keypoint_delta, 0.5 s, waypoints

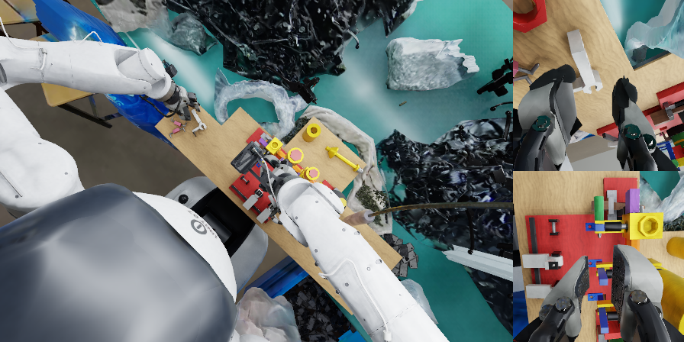R 29 706 71, -31 84 45, 69 -12 71, 17. L -209 887 276, 32 94 -11, 89 -26 38, 27. Camera 985, 0 100 8, 100 0 0

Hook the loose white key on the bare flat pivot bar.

R500500500497500497503499503 L499505516487507498482499482
